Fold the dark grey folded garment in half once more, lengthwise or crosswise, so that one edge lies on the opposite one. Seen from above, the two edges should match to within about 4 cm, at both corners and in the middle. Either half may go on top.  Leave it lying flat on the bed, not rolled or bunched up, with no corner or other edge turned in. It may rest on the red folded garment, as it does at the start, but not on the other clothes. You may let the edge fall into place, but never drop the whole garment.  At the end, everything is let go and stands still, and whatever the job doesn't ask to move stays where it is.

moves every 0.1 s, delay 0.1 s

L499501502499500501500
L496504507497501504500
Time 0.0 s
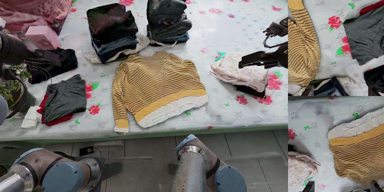C561 R598588331500588547400498504088 L415589337502588547400501502087

L492510516494503509500
L487516527489505514500
L481524538484508520500
L475532547479511524500
L468541556474514528500
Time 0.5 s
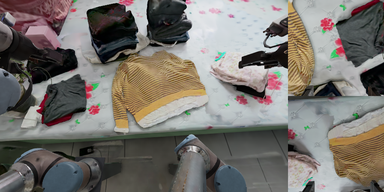C561 R598588331500588547400498504088 L412592342494591540401491507087

L463549562469517531500
L457558567464520533500
L453567570459523533500
L449575571454526532500
L446583571450528530500
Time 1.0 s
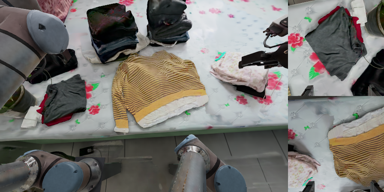C561 R598588331500588547400498504088 L401607361469594513411466531087

L444590568447529528500
L443596564445530525500
L443599558445529521500
L444601552445528517500
L447600545446526514500
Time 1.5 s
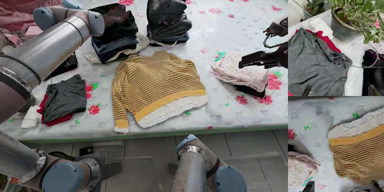C561 R598588331500588547400498504088 L385634381441578478437473573087

L450597538449523511500
L455590530454521508500
L461580523460517506500
L468566517467514504500
L477549511476510502500
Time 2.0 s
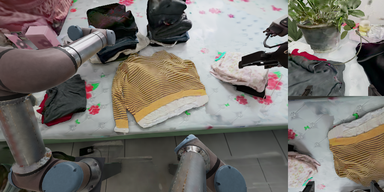C561 R598588331500588547400498504088 L371662393426554460458509591087

L485532507484506501500
L491519504491503501500
L495510502495502501500
L497505501
L498503500
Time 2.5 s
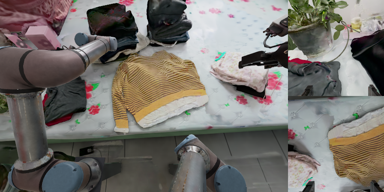C561 R598588331500588547400498504088 L366671395422546457464524590087

hold
hold
hold
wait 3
L500500500500499499460
L501501500501499499460
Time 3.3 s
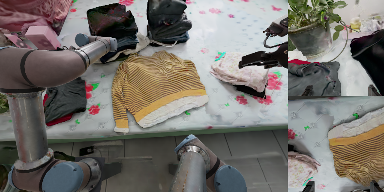C561 R598588331500588547400498504088 L366672395422545457465525590087

L501502501501499499460
L501503501
L501504501500500500466
L500504501500500500480
L500504501500500500493
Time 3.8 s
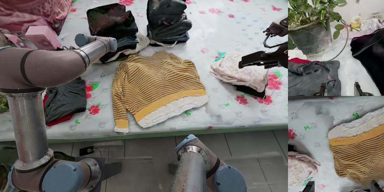C561 R598588331500588547400498504088 L366673395422546457464524590047

L500504501500500500493
L500504502
L500504501
L501504501
L501504501
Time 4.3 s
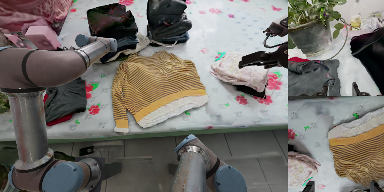C561 R598588331500588547400498504088 L366674395422546457464525590040

L501504501
L501504501
L500504501
L500504501
L500504502
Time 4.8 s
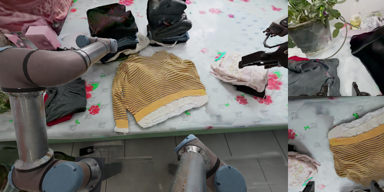C561 R598588331500588547400498504088 L366675395422546457464525590040

L501504501
L501504502
L501503502
L501503502
L501504502
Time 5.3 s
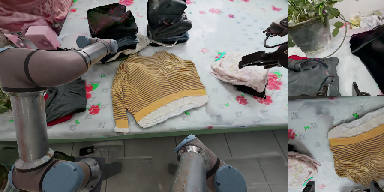C561 R598588331500588547400498504088 L366676395422546457464525590040

L501504501
L500504501
L500504501
L500504501
L501505501
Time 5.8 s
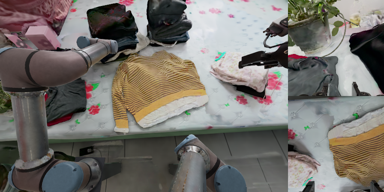C561 R598588331500588547400498504088 L366677396422546457464525590040

L501505501
L501505501
L501504501
L500504501
L500504501
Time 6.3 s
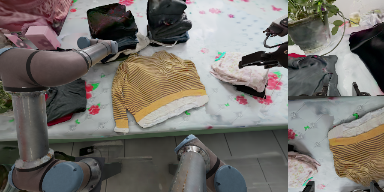C561 R598588331500588547400498504088 L366678396422546457464524590040

L500505501
L500505501
L500505500
L500505500
L500505500
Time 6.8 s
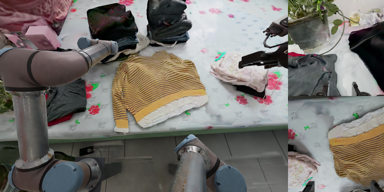C561 R598588331500588547400498504088 L366679396422546457464524590040

L500506500
L500506500
L500506500
L500506499
L500506499
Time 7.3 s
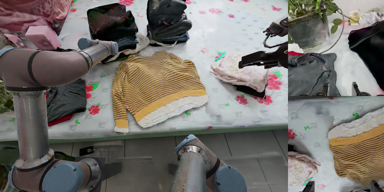C561 R598588331500588547400498504088 L366680396422546457464524590040

L500505499
L500505500
L500504500
L500504500
L501504500
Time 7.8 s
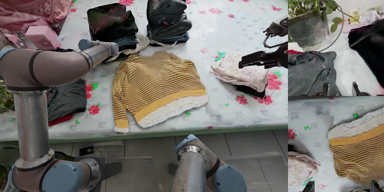C561 R598588331500588547400498504088 L366682396422546457464524590040

L501504500
L500500500
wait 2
L500498499
L501497499
L501496498
L501495498
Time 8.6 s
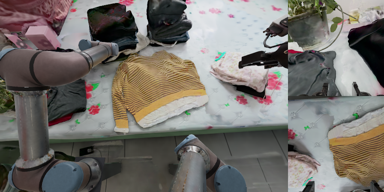C561 R598588331500588547400498504088 L366682396422546457464524590040

L501495498
L502494499
L502494500
L502495501
L501495501
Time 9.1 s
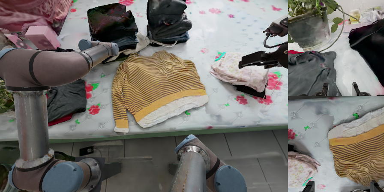C561 R598588331500588547400498504088 L366682395422545456464525590040

L501496501
L501496501
L501496501
L501496501
L501497501
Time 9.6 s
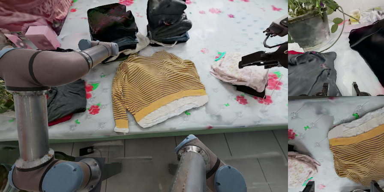C561 R598588331500588547400498504088 L366681395422545456464525590040

L501498501
hold
hold
hold
hold
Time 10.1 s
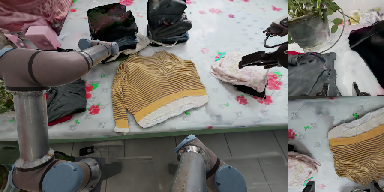C561 R598588331500588547400498504088 L366681396422546457464524590040

hold
L499501499500500500460
L499501499500500500460
L499501499500500500460
hold
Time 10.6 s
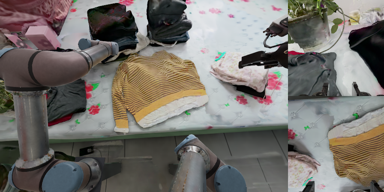C561 R598588331500588547400498504088 L366681396422546457464524590034

L500500500500500500473
L500500500500500500487
L500500500500500500490
L500500500500500500490
L500500500500500500490
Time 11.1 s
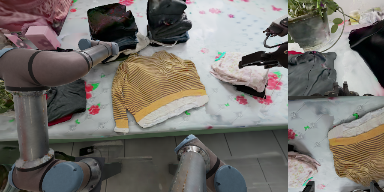C561 R598588331500588547400498504088 L366681396422546457464524590010

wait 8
L500492499507500503490
L500485498515500505490
L501479496522500508490
L503475495527500509490
L503471493530500510490
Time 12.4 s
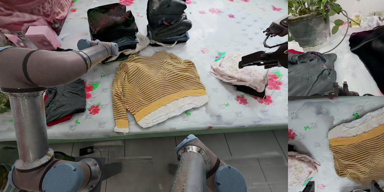C561 R598588331500588547400498504088 L366679395421547460464517592010

L504468492531500510490
L504464490531500510490
L505460488532500510490
L506458485532500511490
L507457483532500511490
